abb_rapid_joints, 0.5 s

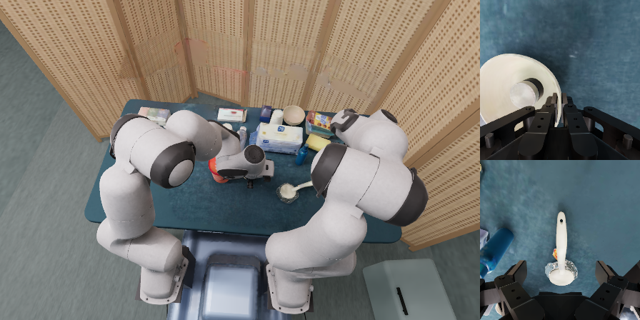R joints -2 2 -26 -137 16 122 -15, 394 -410 156, -12 32 -94, -93 -36 0, 85. L joints -18 17 -20 -142 46 162 -35, 373 -75 54, 20 0 -98, -98 0 -20, 4. Camera -160 -39 1131, 50 1 -86, 6 -100 2
T_ROB_R: MoveAbsJ [-2.4,1.8,-25.7,-137.2,16.2,122.1,-15.1], vmax, fine, tool0;
T_ROB_R: g_MoveTo 84.7;
T_ROB_L: MoveAbsJ [-17.7,16.7,-20.3,-141.9,45.7,162.2,-34.6], vmax, fine, tool0;
T_ROB_L: g_MoveTo 4.4;

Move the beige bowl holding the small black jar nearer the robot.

T_ROB_R: g_MoveTo 85.0;
T_ROB_L: MoveAbsJ [-16.6,14.4,-22.2,-142.8,42.2,161.4,-32.0], vmax, fine, tool0;
T_ROB_L: g_MoveTo 34.6;
